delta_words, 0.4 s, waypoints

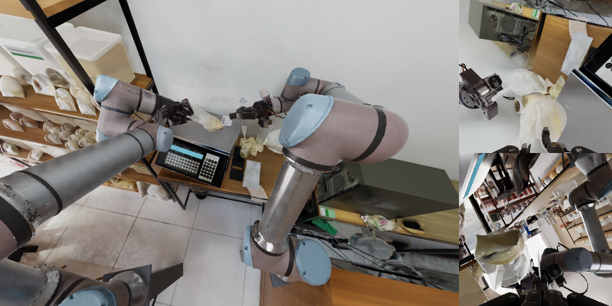R 55 476 485, -93 2 -36, 31 -48 -82, 1. L -95 487 471, 78 57 26, -55 82 -15, 2. Camera 884, 8 84 53, 100 -9 0

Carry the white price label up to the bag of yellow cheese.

R left 14 away 3 tipaway 0 close 1 L left 4 down 1 near 5 tipnear 1 ccw 3 tipright 2 close 2
